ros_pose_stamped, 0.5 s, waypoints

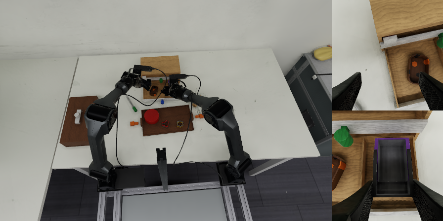R 466 -41 59, 60 1 -80, 2 -100 1, 52. L 492 144 102, 51 -11 -85, -21 -98 0, 81. Camera -171 18 954, 49 -1 -87, -5 -100 -1
right_pose: {position: {x: 0.4664, y: -0.0409, z: 0.0591}, orientation: {x: -0.949, y: -0.011, z: -0.315, w: 0.001}}
right_gripper: {position: 0.0516}
left_pose: {position: {x: 0.4922, y: 0.1436, z: 0.1017}, orientation: {x: 0.957, y: -0.101, z: 0.270, w: 0.028}}
left_gripper: {position: 0.0812}

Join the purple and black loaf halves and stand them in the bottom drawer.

right_pose: {position: {x: 0.4660, y: -0.0385, z: 0.0387}, orientation: {x: -0.951, y: -0.014, z: -0.310, w: 0.001}}
right_gripper: {position: 0.0404}
left_pose: {position: {x: 0.4922, y: 0.1436, z: 0.1017}, orientation: {x: 0.957, y: -0.101, z: 0.270, w: 0.029}}
left_gripper: {position: 0.0816}
